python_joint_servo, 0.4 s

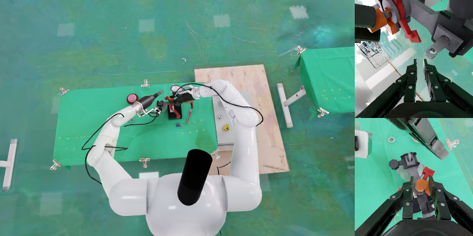R joints 103 -77 -82 34 -67 -61 25, 551 53 255, 19 62 -76, 96 -28 1, 28. L joints -66 54 45 -60 83 34 85, 620 118 221, 64 -54 -54, -6 67 -74, 12. Camera 55 30 1415, 30 -1 -95, -3 -100 0
right.servo_j([1.795, -1.337, -1.432, 0.590, -1.161, -1.060, 0.433])
right.gripper.move(0.028)
left.servo_j([-1.148, 0.949, 0.792, -1.051, 1.447, 0.596, 1.477])
left.gripper.move(0.012)

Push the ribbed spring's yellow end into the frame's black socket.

right.servo_j([1.805, -1.311, -1.435, 0.635, -1.162, -1.058, 0.457])
